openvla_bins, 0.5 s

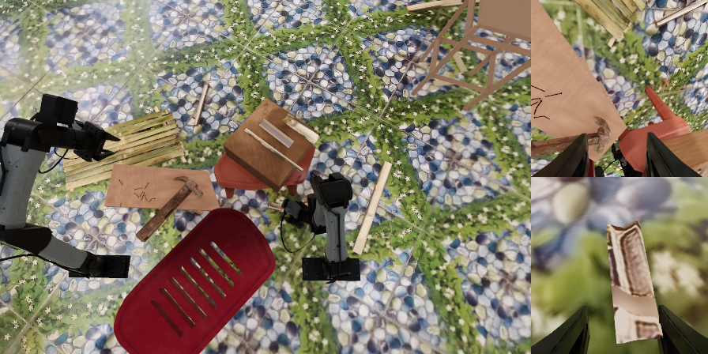R 90 156 1187, -68 -6 73, 38 -88 29, 52. L -482 -99 843, 29 2 96, 44 -89 -11, 44. Camera 1199, 0 -27 -96

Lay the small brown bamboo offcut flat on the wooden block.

123 125 130 126 123 102 136 128 128 128 128 128 128 118
